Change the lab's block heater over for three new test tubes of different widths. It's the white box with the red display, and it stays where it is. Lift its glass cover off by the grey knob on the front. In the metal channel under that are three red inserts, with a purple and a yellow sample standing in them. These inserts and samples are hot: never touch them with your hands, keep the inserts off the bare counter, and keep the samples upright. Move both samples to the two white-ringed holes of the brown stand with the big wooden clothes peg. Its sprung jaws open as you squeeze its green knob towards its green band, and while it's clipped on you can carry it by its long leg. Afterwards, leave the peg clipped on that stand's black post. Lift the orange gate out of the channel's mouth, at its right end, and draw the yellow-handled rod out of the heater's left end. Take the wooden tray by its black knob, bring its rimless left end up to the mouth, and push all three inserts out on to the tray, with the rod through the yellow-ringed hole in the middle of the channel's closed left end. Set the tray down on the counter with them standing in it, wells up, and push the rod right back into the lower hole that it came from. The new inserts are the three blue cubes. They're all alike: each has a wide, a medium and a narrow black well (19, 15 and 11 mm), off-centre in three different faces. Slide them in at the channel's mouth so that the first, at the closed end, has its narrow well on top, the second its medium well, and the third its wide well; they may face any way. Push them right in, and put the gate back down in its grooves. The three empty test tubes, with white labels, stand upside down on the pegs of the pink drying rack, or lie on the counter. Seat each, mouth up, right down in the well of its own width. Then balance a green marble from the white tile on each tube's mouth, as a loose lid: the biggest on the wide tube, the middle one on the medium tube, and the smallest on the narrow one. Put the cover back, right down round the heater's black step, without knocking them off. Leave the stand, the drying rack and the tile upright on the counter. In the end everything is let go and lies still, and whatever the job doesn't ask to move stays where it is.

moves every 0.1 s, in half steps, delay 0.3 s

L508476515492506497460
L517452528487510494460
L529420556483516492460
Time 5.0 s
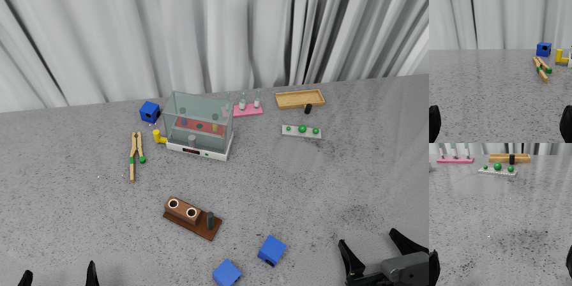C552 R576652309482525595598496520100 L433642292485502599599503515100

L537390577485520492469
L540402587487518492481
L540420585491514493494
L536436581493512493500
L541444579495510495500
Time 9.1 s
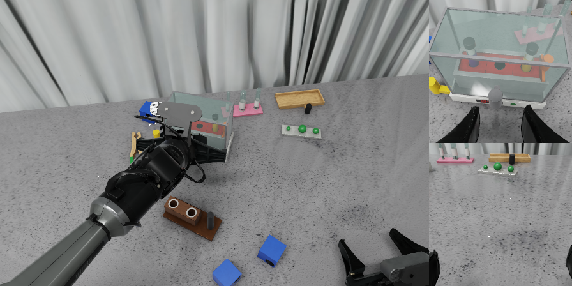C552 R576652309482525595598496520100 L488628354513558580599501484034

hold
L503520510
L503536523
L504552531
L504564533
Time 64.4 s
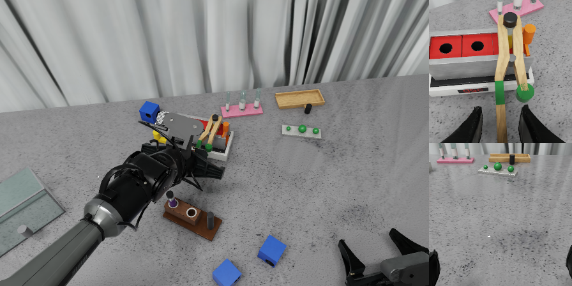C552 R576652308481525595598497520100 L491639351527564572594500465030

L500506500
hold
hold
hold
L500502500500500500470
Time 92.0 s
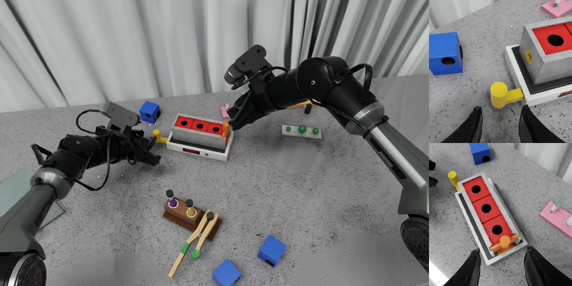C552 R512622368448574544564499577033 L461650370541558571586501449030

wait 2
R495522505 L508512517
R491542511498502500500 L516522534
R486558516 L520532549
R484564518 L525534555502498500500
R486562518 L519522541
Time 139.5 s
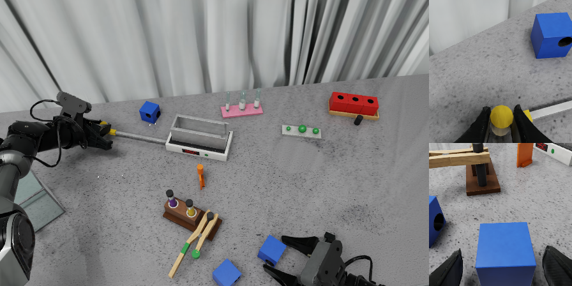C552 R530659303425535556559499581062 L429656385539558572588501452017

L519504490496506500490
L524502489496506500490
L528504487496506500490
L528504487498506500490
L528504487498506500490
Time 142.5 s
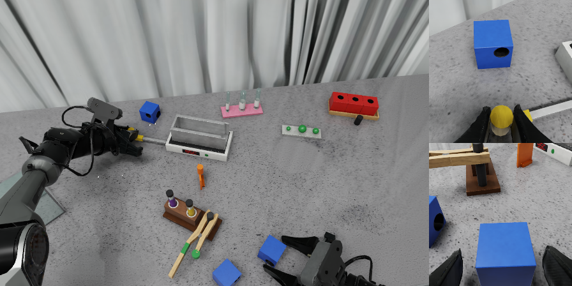C552 R530659303425535556559499581062 L449657380540558571588498452017

L524512487496506503490
L524512487496506502490
L526512487496506502490
L524512487496506503490
L524514487496506503490
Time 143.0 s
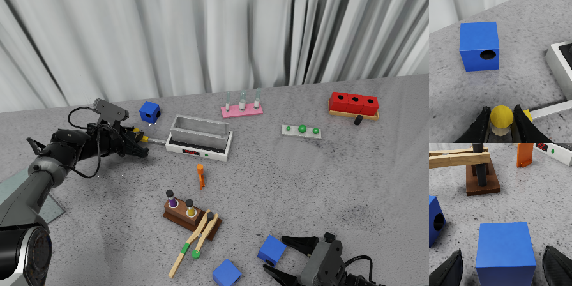C552 R530659303425535556559499581062 L452657379540558571588499452017

L524514487496506503490
L524514487496506503490
L524514487496506503490
L524514487498506504490
L522514489498506504490
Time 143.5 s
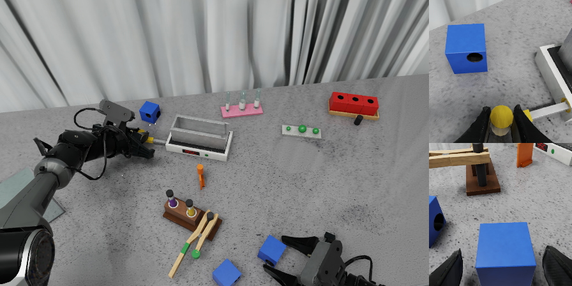C552 R530659303425535556559499581062 L456657378540558571588499452017

L524516489496508503490
L524516487496508503490
L526516487496506503490
L526516487496506503490
L524516487496506503490
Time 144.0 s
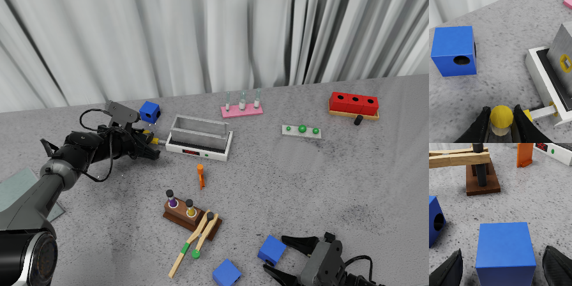C552 R530659303425535556559499581062 L458657377540558571588499452017

L522516487496506503490
L524516487496506503490
L526518487496506503490
L526518487496506503490
L524518487495508505490
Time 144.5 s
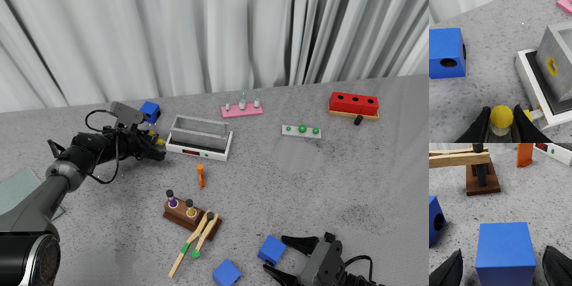C552 R530659303425535556559499581062 L462657377539558571588499452017

L515514490498506504490
L507510495498502504490
L504506497500502504490
L500502500500500502490
L498500502
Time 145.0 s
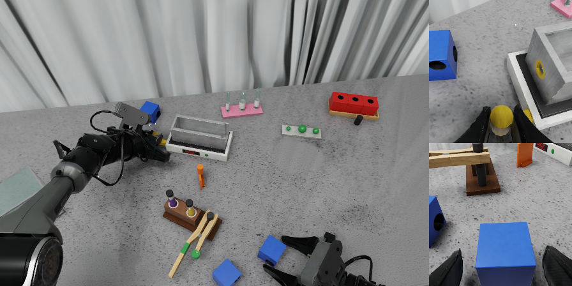C552 R530659303425535556559499581062 L464657376539558571588500452017

hold
hold
hold
hold
R500500500500500500460
R500500500500500500460
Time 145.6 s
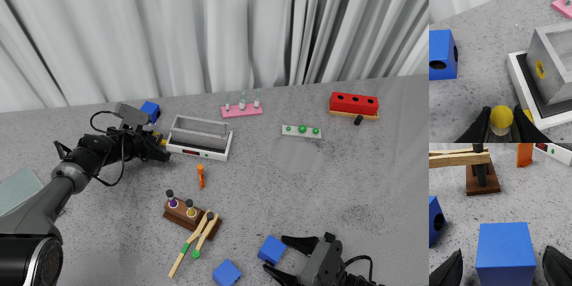C552 R530659303425535556559499581062 L464657376539558572588500453017

R500500500500500500460
R500500500500500500462
R500500500500500500462
R500500500500500500461
hold
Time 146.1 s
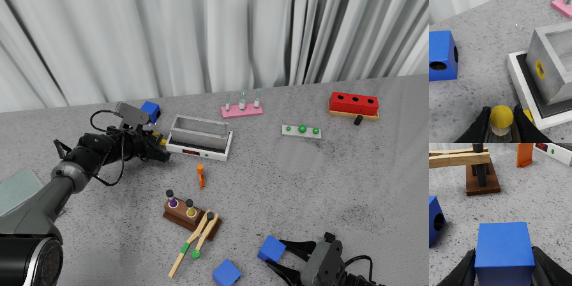C552 R530659303425535556559499581040 L464656376539558571588501452017

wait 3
R500474502 L500502500500498500514
R500448502 L500502500500498500513
R501438526493510493490 L500502500500498500510
R502440551490518487490
R504454553490518487490
R511460560486522486490 L492492487
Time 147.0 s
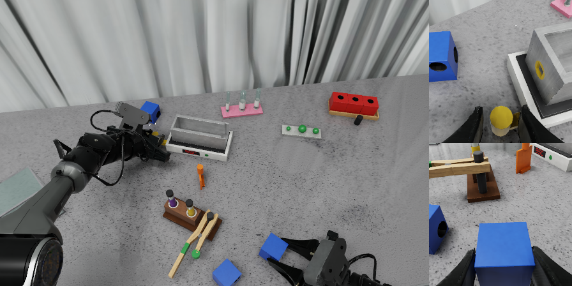C552 R531654303425535556560499580040 L464656376539558571588501452029

R516458566484526486490 L485482472
R515464562484522486490 L482478470
R519462561480522483490 L478474465
R525458559474522483490 L475474461
R524462549476518485490 L478480463
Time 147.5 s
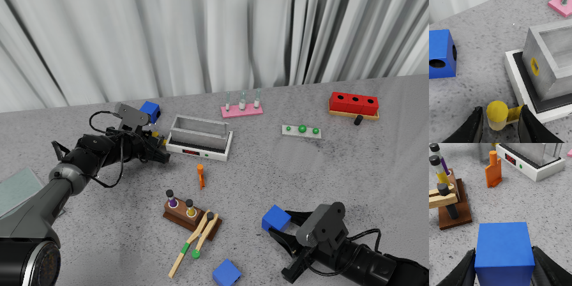C552 R532643315438546564572500570040 L464654373539558572588501452029

R531462542469518486490 L480472500494502499533
R540460539464518484490 L480462536490500499533
R545468532464518484490 L482468564490498501518
R546480522465518486490 L482482578492494503500
R544494515467516486490 L484494581492494503500
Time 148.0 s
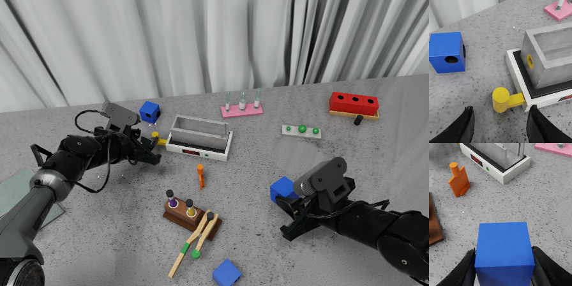C552 R537634326453563562581504558040 L460646372539558571587500452060

R547508512467516486490 L478502584494490503500
R549516508465518488490 L476502584496486503500
R548520504467518488490 L474500583500482504500
R556536501463520485490 L481494556502486504500
R565548498462524483490 L490488529504492502500
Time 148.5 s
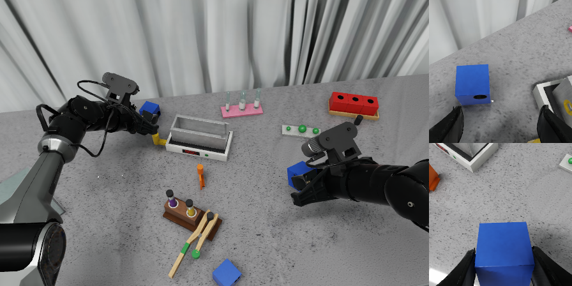C552 R545631331465577554587506548040 L457645387536564568589499454061

R555542495470518484490 L497480512506496503500
R560544489470520484490 L497474508508498501500
R566548486468522482490 L497474510510498501500
R560542483472520484490 L495474509510498501500
R563544477470520482490 L495476509510498501500
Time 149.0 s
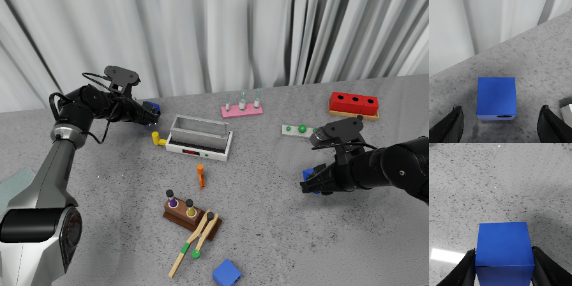C552 R555637333478588542593507535040 L455649394531567567592498460061

R564542473468520482490 L497478508508498501500
R564544470466520482490 L497480506506498501500
R548530472473514487490 L500486502
R531516474481508492490 L500492500
R521508474485504494490
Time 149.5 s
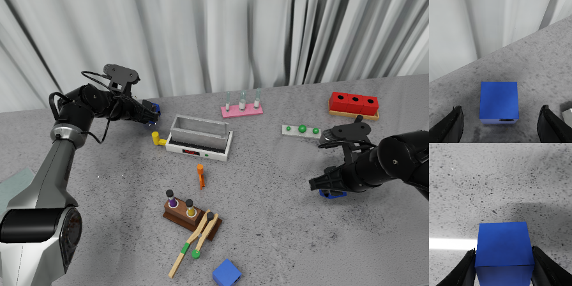C552 R565646333492595530598502520040 L454647395530565569592500460061

R517506474487502494490
R515506474487502494490 L500504500
R515506474487502494490
R515504476489502495490
R510504483491502495490
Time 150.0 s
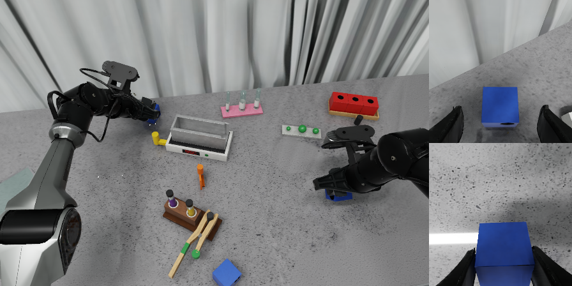C552 R568647333494596527598502518040 L454645396530565570592501461061

R505502489494500497490
R503514494494500497490
R500524498494500499490
R500530500492500499490
R500532500492500499490
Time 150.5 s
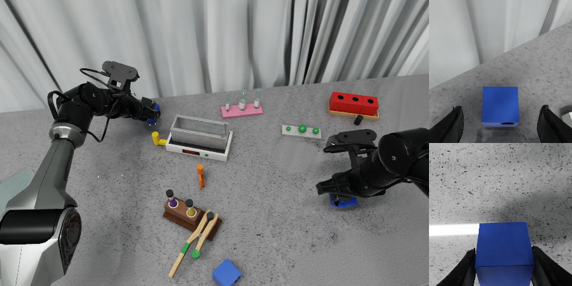C552 R569648330496598522599500517040 L454645396530565570592501461061

R500528500
R498526500 L500504500
R498526500 L500504498
R498526500
R498524500
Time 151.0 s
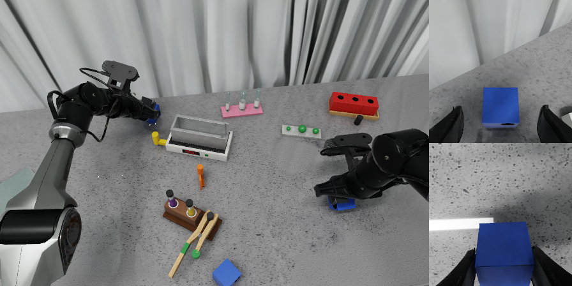C552 R570652330497598518599500516040 L454645396530564571592501461061

R498518498
R498512498
R498510498
R498508498
R498508498
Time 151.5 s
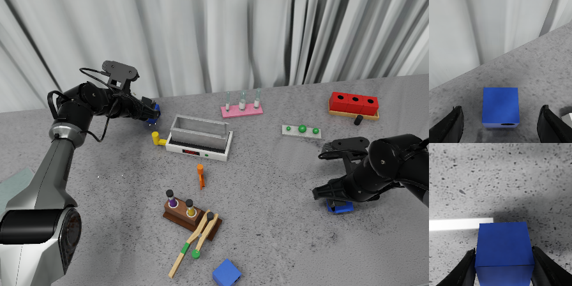C552 R570655330497598518599500516040 L454645396530564571592501461061

R498506500
R498504500
hold
hold
hold
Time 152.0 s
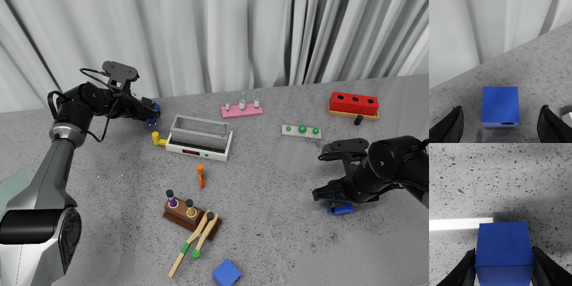C552 R570656330497598518599500517040 L454646395530565570592500461061

hold
R498502500498500500521
R498502500498500500521
R500502500498500500518
hold
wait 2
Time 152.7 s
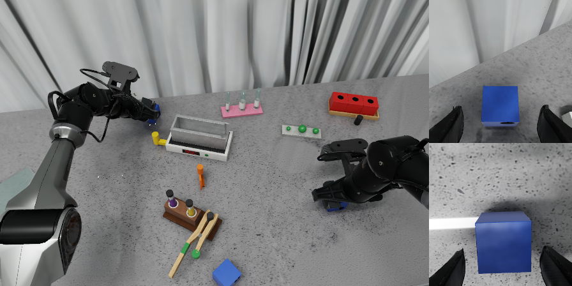C552 R570657330497598517599500517058 L454646395530565570592500461061

hold
R498470498508500501500
R498442496516500504500
R499432494522500505500
R499436494524500505500
R500460498528500505500
R500478498532500506500
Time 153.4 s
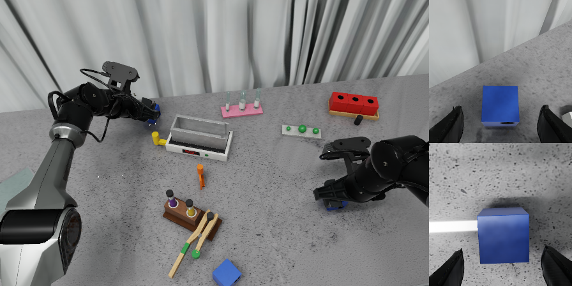C552 R570651329496597523599500517059 L454646395530565570592500461061

R500492502542500505500
R497494508550500506500
R499492512556502507500
R500490516558500507500
R500486518542500505500
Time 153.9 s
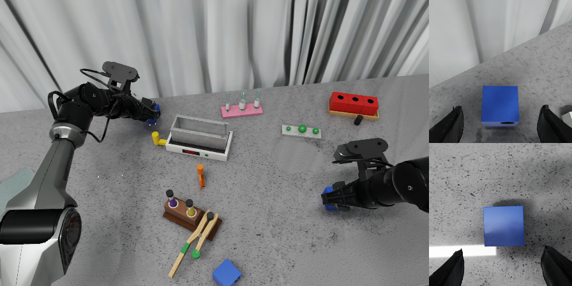C552 R570648327493592540599501517059 L454646395530565570592500461061

R498484520526500503500
R496482520516500502500
R496484518512498501500
R496484518512498499500
R496484518512498499500
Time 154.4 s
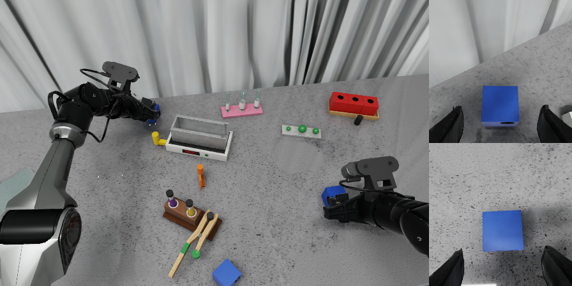C552 R570649327490580559599500516059 L454646395530565570592500461061

R496488514508498499500
R499492508
R500496504
R500496504
R500496502
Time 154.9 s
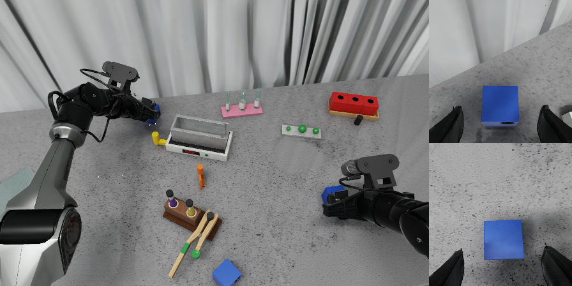C552 R570648329490578562599500516059 L454646395530565570592500461061

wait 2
R499516512502500500500 L501518506496500502500
R498534520 L505534511494502503500
R498536516 L505532511494502503500
R501544512496504500500 L505538511491502505500
R501542510496504502500 L505536511491500505500
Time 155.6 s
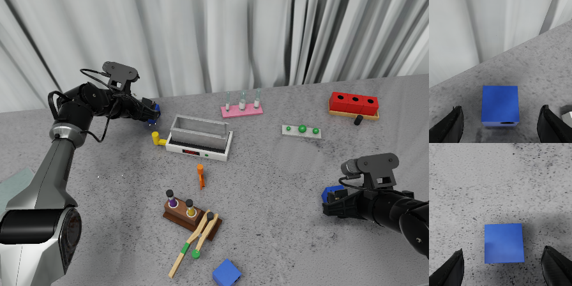C552 R569648330490576564599499517059 L454646396530565570592500461061

R501542510 L505532511494500503500
R499534506 L503524508
R502524502 L503520508
R504516498 L501516508498500504500
R504512497 L503514510
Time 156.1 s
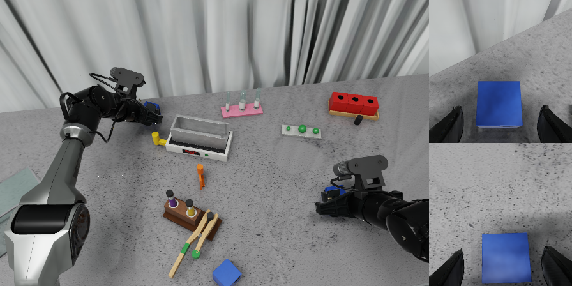C552 R569654333490576564599499517059 L456654397529570566592499460061

R505512495 L503516510
R505512495 L503516510
R505512495 L501514508
R502510496 L499508508
R500506498 L497500506
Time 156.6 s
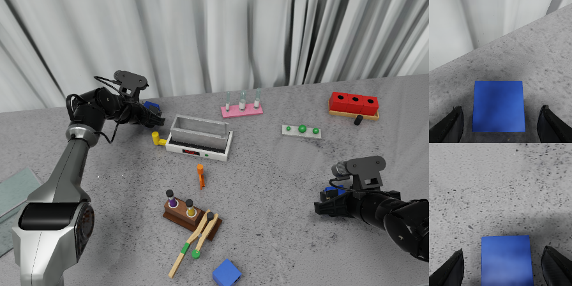C552 R569655334489576564599499517059 L456658398528571565592499460061

L497498506
L497496506
L499496506
L497496506
L497496506
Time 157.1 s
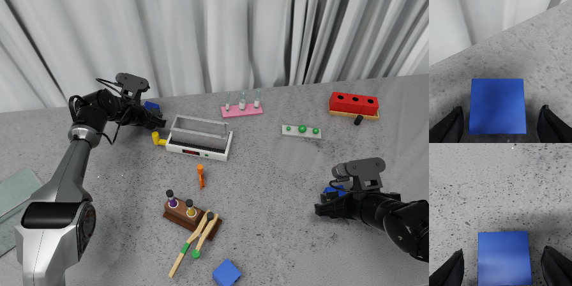C552 R569656333490577563599499516059 L456659398528571564592499460061

L499498506
hold
hold
hold
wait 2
R500500500500500500460 L500498500500500500460
